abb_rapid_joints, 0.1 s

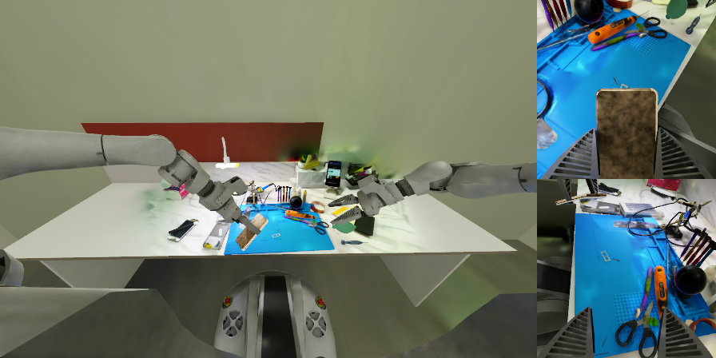R joints 35 -77 -151 -91 51 19 47, 259 -240 146, 25 70 -67, 97 -17 18, 80. L joints -16 72 111 -126 -92 48 -4, 198 92 131, 20 -50 -85, -80 -58 16, 67. Base. Camera -236 25 592, 87 1 -50, 1 -100 0
T_ROB_R: MoveAbsJ [34.9,-77.0,-151.5,-90.6,50.8,18.8,46.7], vmax, fine, tool0;
T_ROB_R: g_MoveTo 79.6;
T_ROB_L: MoveAbsJ [-16.3,72.1,111.5,-125.6,-92.0,48.0,-3.5], vmax, fine, tool0;
T_ROB_L: g_MoveTo 67.1;
Set_base [0.0,0.0,0.0];

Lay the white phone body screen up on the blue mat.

T_ROB_R: MoveAbsJ [32.2,-74.6,-152.1,-88.9,56.5,24.6,47.8], vmax, fine, tool0;
T_ROB_R: g_MoveTo 81.2;
T_ROB_L: MoveAbsJ [-14.6,78.0,111.7,-127.5,-82.1,41.1,-13.7], vmax, fine, tool0;
T_ROB_L: g_MoveTo 54.8;
Set_base [-0.2,0.1,0.0];
